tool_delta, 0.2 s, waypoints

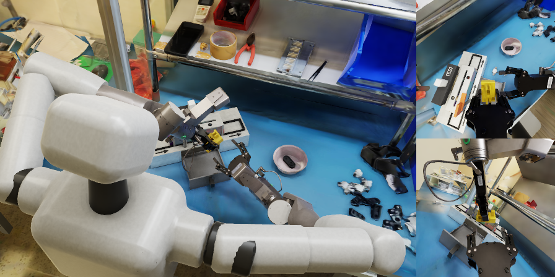R 55 978 732, -59 1 81, 71 -47 52, 70. L 6 951 757, 45 81 39, 55 9 -83, 40. Camera 1108, 0 78 63, 100 0 0

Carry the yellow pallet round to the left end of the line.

R494508498513500484501 L462489482492491508489
